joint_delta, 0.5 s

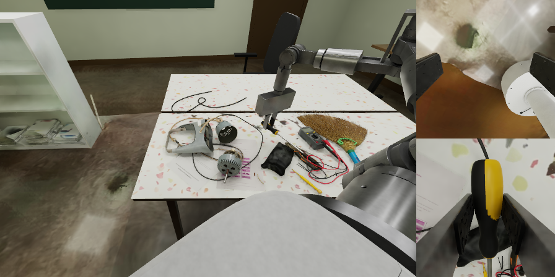R joints 16 25 -23 -77 98 84 22, 427 -675 95, 0 -1 -100, -20 -98 1, 27. L joints -125 -83 106 -110 -24 140 -29, 483 433 50, 1 -1 -100, 0 -100 1, 94. Torso joints 86. Base. Head -36 42. Camera 47 -35 626, 60 -44 -67, -59 -81 1

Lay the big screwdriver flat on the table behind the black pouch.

R466528536568499499344473 B500500499
